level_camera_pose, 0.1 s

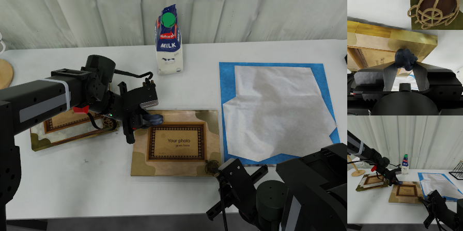R 91 663 171, -53 48 70, -80 0 -60, 0. L -79 655 308, 61 79 6, -20 8 98, 26. Camera 702, -2 90 44, 100 2 0
R523666293447548570420500440000 L480664327561579506480508598026

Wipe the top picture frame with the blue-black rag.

R524669291448552568420499440000 L481665326562578506481508598000
